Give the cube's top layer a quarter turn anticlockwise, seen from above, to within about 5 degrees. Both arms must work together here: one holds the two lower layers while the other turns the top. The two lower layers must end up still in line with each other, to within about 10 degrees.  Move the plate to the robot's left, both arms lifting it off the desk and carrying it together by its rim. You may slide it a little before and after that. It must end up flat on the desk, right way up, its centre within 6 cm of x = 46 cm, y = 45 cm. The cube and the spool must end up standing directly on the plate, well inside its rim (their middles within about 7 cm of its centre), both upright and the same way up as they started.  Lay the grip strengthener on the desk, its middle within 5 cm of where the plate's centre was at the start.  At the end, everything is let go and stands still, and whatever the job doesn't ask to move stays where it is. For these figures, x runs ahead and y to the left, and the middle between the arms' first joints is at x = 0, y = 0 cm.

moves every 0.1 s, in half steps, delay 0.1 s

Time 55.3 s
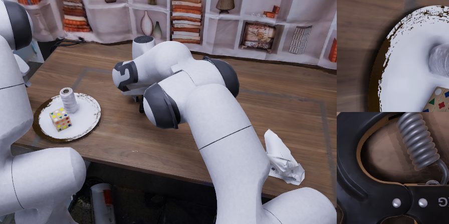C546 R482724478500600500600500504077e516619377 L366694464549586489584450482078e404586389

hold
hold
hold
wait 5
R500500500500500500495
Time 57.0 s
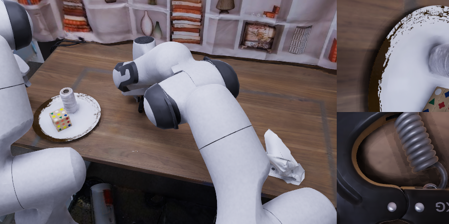C546 R482724478500600500600500504062e516619377 L366694464549586489584450482078e404586389

R500500500500500500495
R500500500500500500495
R500500500500500500495
R502478499500500500507
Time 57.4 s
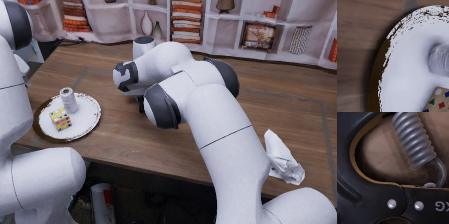C546 R482724478500600500600500504060e516618377 L366694464549586489584450482078e404586389

R502456496
R514440482
R525442470
R537470453
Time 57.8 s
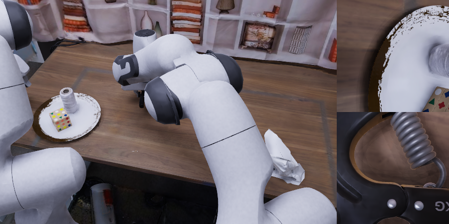C546 R484714476499600500600501504060e518611374 L366694464549586489584450482078e404586389

R541488448
R545500443
R544496445
R544494445
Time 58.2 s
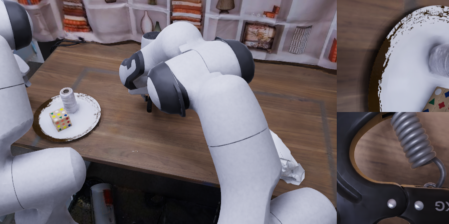C546 R493713466500600500600500504060e520599370 L366694464549586489584450482078e404586389

R544496445
R546498447
R544498445
R544498445
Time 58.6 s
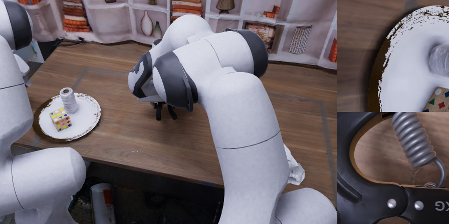C546 R502713455500600500600500504060e524590365 L366694464549586489584450482078e404586389

R544496445
R544496445
R544496445
R544498445
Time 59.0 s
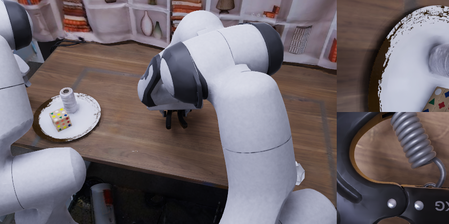C546 R512713443500600500600500504060e528583360 L366694464549586489584450482078e404586389

R544498445
R543500447
R541500448
R525500467
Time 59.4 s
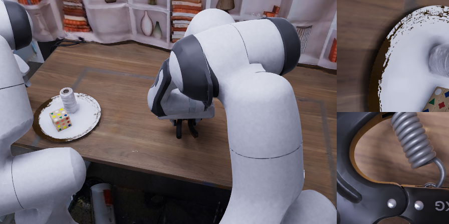C546 R520713434500600500600500504060e531579357 L366694464549586489584450482078e404586389

R516514478
R511524485
R515530479
R512520486
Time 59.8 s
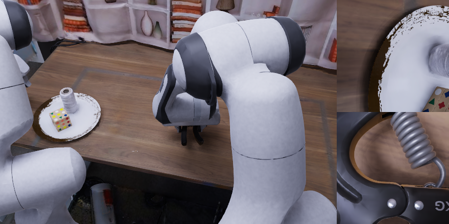C546 R523717430500600500600500504060e532578357 L366694464549586489584450482078e404586389

R502514493
R500514497
R502518499
R500516500
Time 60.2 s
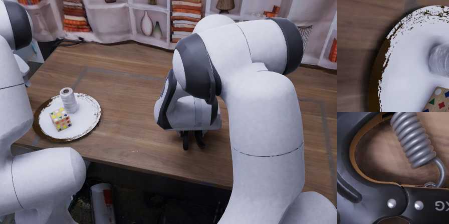C546 R524720429500600500600500504060e532580359 L366694464549586489584450482078e404586389

R500514500
R499514498
R502512499
R500506500
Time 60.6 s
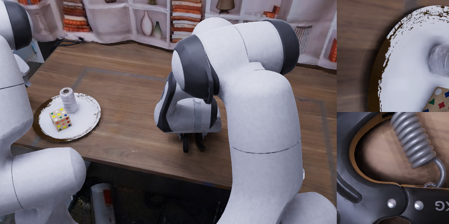C546 R524723429500600500600500504060e532582360 L366694464549586489584450482078e404586389

hold
hold
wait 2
R500498500500500500518
R499498498500500500518
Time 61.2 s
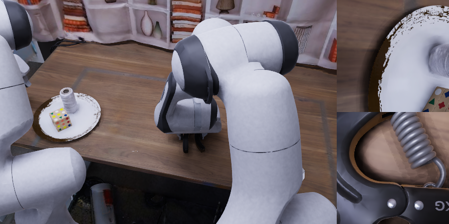C546 R524723429500600500600500504070e532582361 L366694464549586489584450482078e404586389

R499498498499500498507
R500500497
hold
hold
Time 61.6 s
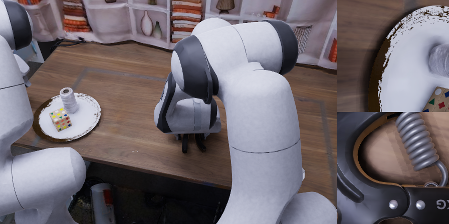C546 R524723429500600500600500504077e532581360 L366694464549586489584450482078e404586389

R501478502
R500454500
R500422493
R501408487
